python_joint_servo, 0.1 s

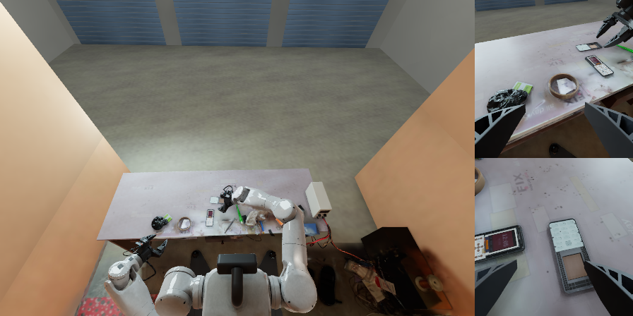R joints -1 -81 -41 -65 91 13 18, 510 94 51, 20 58 -79, 95 -31 1, 80. L joints 122 -79 -153 -120 1 29 -83, 255 420 146, 76 -30 -58, -37 -93 0, 80. Camera -43 8 1246, 62 -1 -78, 0 -100 1
right.servo_j([-0.014, -1.407, -0.709, -1.140, 1.580, 0.231, 0.311])
right.gripper.move(0.080)
left.servo_j([2.133, -1.379, -2.677, -2.086, 0.020, 0.499, -1.441])
left.gripper.move(0.080)

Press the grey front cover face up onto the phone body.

right.servo_j([-0.020, -1.421, -0.709, -1.087, 1.574, 0.231, 0.356])
